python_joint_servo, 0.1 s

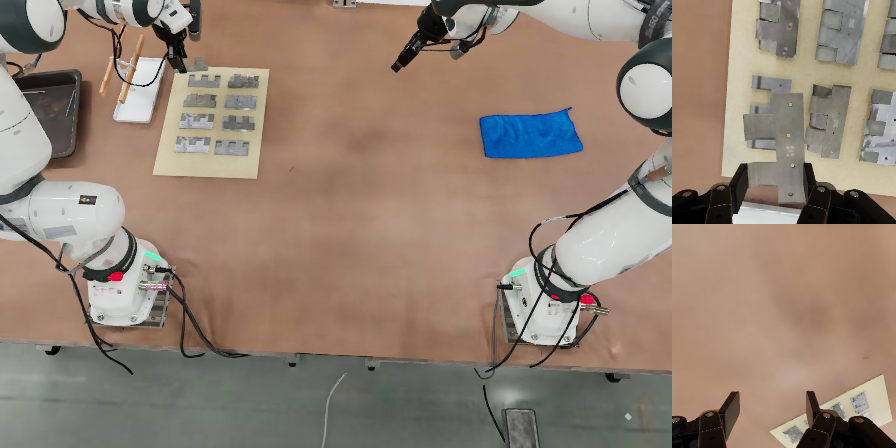R joints 27 10 3 -118 33 137 124, 508 -144 236, -1 45 -89, -88 41 22, 62. L joints 2 22 -8 -117 7 139 72, 593 474 100, -1 2 -100, -99 -14 1, 51. Camera -285 1 1067, 37 0 -93, 4 -100 2
right.servo_j([0.470, 0.173, 0.056, -2.061, 0.582, 2.394, 2.172])
right.gripper.move(0.062)
left.servo_j([0.027, 0.389, -0.135, -2.042, 0.116, 2.428, 1.259])
left.gripper.move(0.051)

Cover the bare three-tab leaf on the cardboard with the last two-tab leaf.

right.gripper.move(0.063)
left.servo_j([0.039, 0.507, -0.158, -1.976, 0.139, 2.488, 1.378])
left.gripper.move(0.032)
